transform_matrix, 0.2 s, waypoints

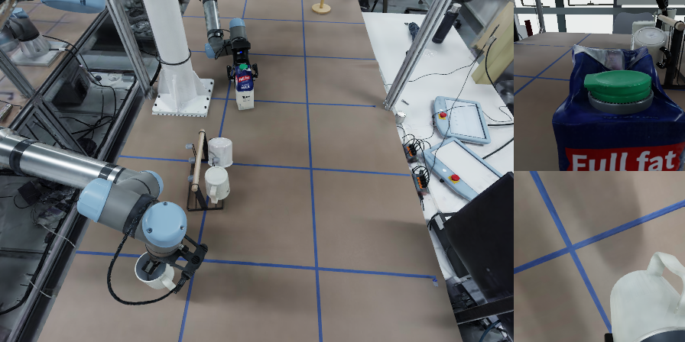R 141 -842 167, -32 11 -94, -38 -93 3, 7. L 295 -28 100, 17 -87 -46, -98 -19 0, 77. Camera 413 -1071 916, -3 57 -82, 100 6 0
right matrix: 0.868 -0.378 -0.321 0.141 -0.364 -0.925 0.105 -0.842 -0.337 0.026 -0.941 0.167; gripper: 0.007
left matrix: 0.087 -0.981 0.171 0.295 -0.453 -0.192 -0.871 -0.028 0.887 -0.002 -0.461 0.100; gripper: 0.077

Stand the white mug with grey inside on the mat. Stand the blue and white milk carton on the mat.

right matrix: 0.868 -0.373 -0.327 0.196 -0.359 -0.927 0.106 -0.774 -0.343 0.025 -0.939 0.217; gripper: 0.000
left matrix: 0.086 -0.982 0.170 0.295 -0.453 -0.191 -0.871 -0.028 0.887 -0.002 -0.461 0.100; gripper: 0.076
